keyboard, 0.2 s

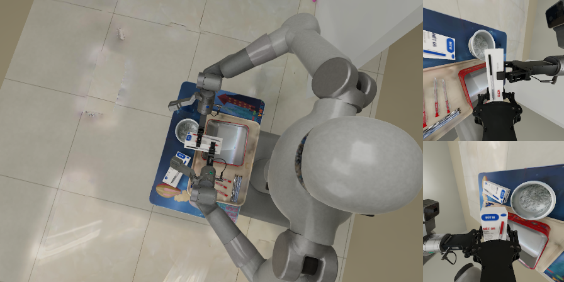R -40 1186 160, -16 69 -71, 10 72 68, 67. L 11 1180 117, 10 72 69, 16 -69 70, 33. Camera 1348, 1 99 13, 100 -1 0

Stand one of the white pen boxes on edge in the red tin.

R> z3 L> f1 x33
